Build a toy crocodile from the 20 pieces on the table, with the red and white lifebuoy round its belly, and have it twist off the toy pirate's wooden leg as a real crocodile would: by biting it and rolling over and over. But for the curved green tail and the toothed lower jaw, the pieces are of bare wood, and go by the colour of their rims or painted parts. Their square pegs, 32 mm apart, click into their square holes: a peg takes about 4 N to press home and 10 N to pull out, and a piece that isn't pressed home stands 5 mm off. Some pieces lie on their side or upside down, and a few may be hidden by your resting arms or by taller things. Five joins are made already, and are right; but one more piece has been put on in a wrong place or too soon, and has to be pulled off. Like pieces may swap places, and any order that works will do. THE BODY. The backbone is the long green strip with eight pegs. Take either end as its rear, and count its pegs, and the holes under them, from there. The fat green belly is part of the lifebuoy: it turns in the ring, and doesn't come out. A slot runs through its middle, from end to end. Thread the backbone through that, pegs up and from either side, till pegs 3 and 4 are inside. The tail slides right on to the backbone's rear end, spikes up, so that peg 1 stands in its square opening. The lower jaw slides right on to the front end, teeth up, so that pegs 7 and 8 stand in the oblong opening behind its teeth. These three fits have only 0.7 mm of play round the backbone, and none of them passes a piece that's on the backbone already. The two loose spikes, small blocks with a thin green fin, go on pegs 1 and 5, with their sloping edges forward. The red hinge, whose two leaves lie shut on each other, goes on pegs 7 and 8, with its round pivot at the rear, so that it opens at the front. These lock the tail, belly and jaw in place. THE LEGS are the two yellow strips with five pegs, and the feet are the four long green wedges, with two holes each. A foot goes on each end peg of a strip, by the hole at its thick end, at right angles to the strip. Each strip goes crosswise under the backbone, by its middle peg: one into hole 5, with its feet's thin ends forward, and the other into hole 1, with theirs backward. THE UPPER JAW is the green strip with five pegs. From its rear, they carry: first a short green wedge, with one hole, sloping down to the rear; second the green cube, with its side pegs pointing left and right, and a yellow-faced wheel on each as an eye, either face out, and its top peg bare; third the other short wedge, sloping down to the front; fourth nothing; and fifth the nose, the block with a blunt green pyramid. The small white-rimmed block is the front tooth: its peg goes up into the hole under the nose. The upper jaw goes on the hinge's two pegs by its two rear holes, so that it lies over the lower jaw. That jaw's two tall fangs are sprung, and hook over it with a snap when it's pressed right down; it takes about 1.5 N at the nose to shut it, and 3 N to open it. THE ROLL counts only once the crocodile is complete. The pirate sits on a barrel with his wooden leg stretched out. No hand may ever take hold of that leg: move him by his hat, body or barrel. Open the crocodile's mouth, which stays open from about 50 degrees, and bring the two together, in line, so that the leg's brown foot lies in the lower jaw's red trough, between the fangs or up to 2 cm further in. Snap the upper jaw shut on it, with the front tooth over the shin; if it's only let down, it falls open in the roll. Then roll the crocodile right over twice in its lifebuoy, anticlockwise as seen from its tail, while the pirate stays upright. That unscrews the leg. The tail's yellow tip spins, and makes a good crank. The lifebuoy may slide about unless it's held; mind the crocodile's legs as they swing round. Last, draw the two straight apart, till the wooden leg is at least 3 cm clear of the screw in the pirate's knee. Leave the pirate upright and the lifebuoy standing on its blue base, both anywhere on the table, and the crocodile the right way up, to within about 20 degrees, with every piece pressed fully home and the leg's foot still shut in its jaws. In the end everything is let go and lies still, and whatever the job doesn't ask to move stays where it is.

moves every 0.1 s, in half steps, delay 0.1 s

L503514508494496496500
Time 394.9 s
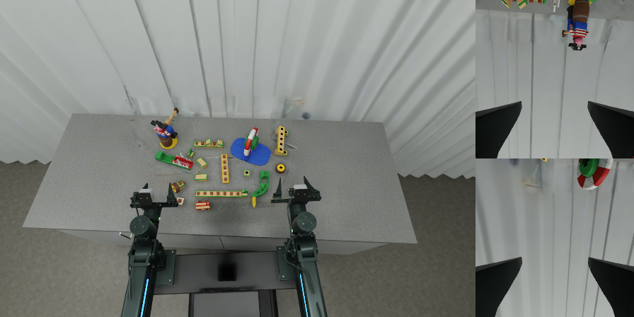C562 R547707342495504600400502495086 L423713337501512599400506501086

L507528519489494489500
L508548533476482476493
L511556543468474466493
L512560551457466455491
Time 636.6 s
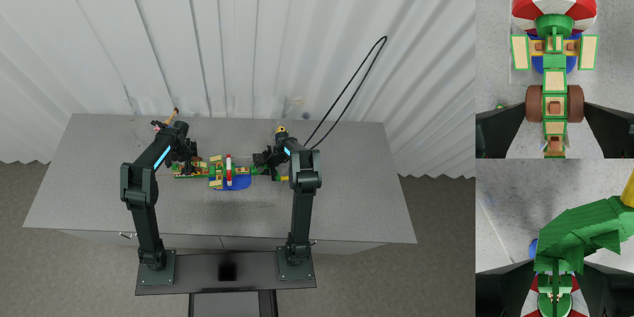C562 R524763374450587497505499400044 L452741371526597501505500400071

R494500502
R494500502
R494500502
R494500502
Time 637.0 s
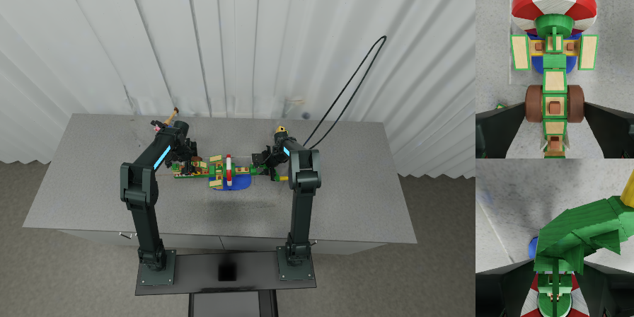C562 R523763374450587497505499400044 L452741371526597501505500400071

R492500501
R492500501
R490500503
R492500503
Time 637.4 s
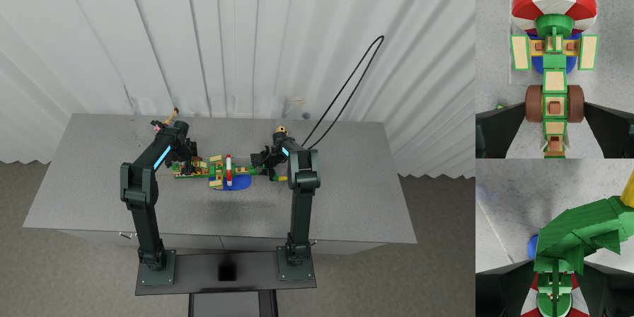C562 R521763374450587496505499400044 L452741371526597501505500400071

R496500504
hold
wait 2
R494500502500502502490
R486500501
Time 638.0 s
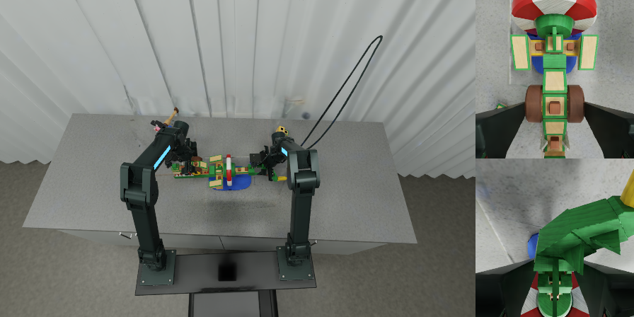C562 R520763374450587497505499400044 L452741371526597501505500400071

R472500500
R462500499
R458500499
R464500499
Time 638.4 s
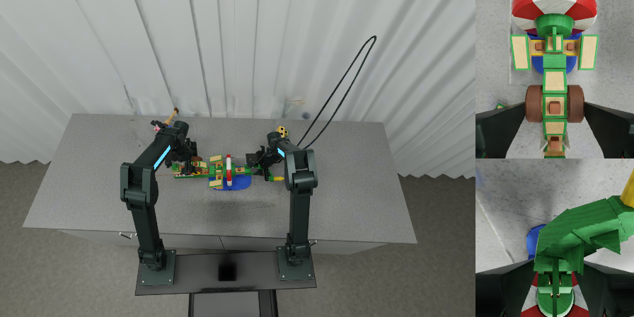C562 R514763374449586497505499400044 L452741371526597501505500400071

R474500500
R478500500
R480500501
R480500501
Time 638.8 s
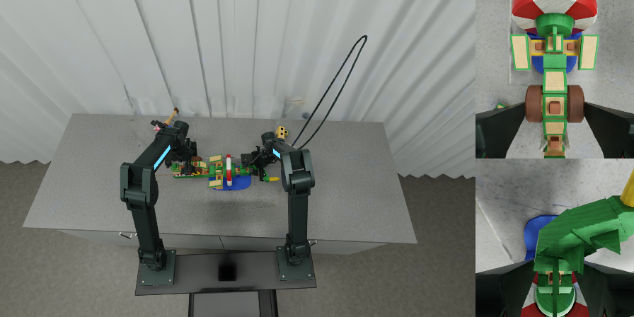C562 R510763373450586496504498400044 L452741371526597501505500400071

R482500501
R484500501
R484500501
R484500501
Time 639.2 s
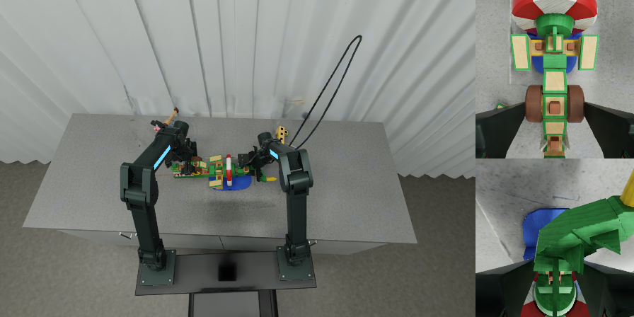C562 R507763373450586497504499400044 L452741371526597501505500400071

R490500501
R496500502
R496500502
R496500502
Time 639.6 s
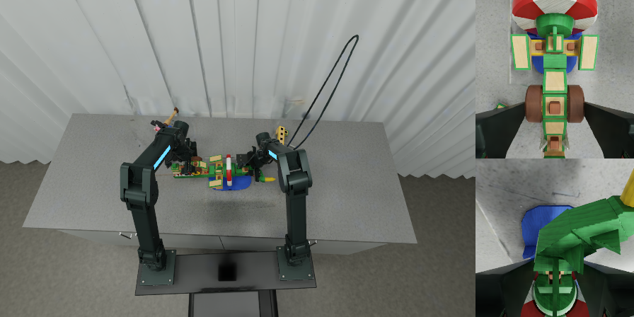C562 R506763373450586497504498400044 L452741371526597501505500400071

hold
R498500500500500502517 L500500500500500500515
R500500500500500500517 L500500498500500500515
R500502500500500500513 L498500498500500502512
R508504501 L488506499500498506500
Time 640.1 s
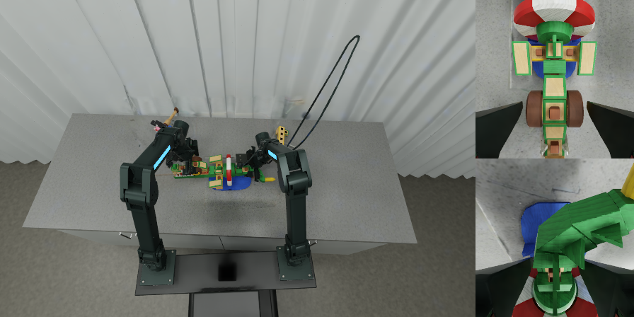C562 R505762373449586496504498400059 L453740371529596501504500400085

R514492501 L484496499499498508500
R522480500 L484484497
R534454500500498500500 L478452498500506504500
R542434501498496502500 L472426498504516504500
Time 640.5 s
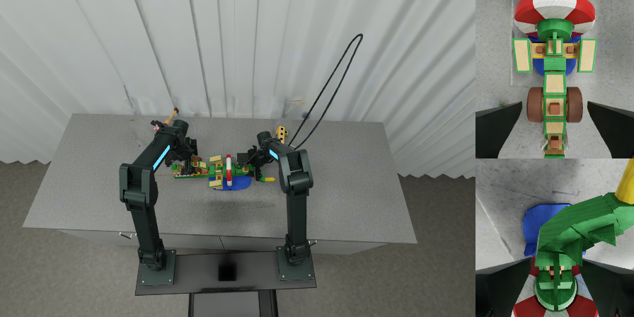C562 R508759374449586497503498400059 L452736371527596501504500400085

R559418490489490511495 L460438521513552513491
R568412479482484521495 L453464545519582519491
R597444457481484537491 L452524559524602524489
R615480442482486549494 L456564557524610526494
